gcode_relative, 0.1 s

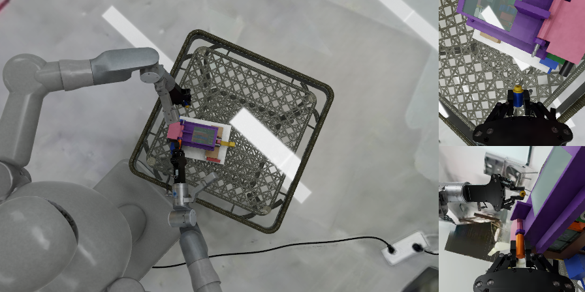R 404 9 141, 65 75 -8, 18 -26 -95, 11. L 534 105 137, 8 -42 -90, -81 50 -31, 14. Camera 414 -191 1491, 7 7 -99, 71 -70 0

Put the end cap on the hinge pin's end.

T1 G91 G1 X0.0 Y0.0 Z0.0 A0.0 B0.0 C0.0 S0.0
T2 G91 G1 X-1.8 Y-1.8 Z1.6 A0.4 B-0.9 C-4.1 S0.0
